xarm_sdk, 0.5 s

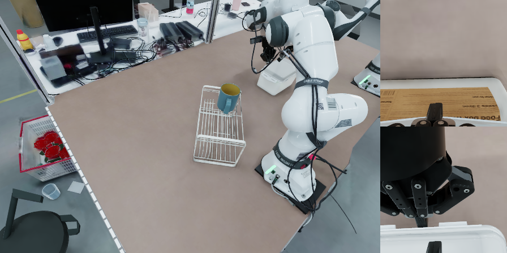R 408 -3 146, 35 0 -94, -3 -100 -1, 1. L 449 19 92, -42 1 -91, -3 -100 1, 1. Camera -51 1148 750, 46 -47 -75, -64 -76 8
right.set_servo_cartesian([407.8, -2.8, 145.8, -179.5, -20.6, -1.9])
right.set_gripper_position(5)
left.set_servo_cartesian([449.0, 18.6, 91.9, 179.6, 24.6, -1.8])
left.set_gripper_position(11)

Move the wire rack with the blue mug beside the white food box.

right.set_servo_cartesian([401.9, -6.0, 153.2, -180.2, -19.7, -1.7])
right.set_gripper_position(0)
left.set_servo_cartesian([475.7, 38.8, 158.5, 179.9, 25.0, -1.5])
left.set_gripper_position(4)
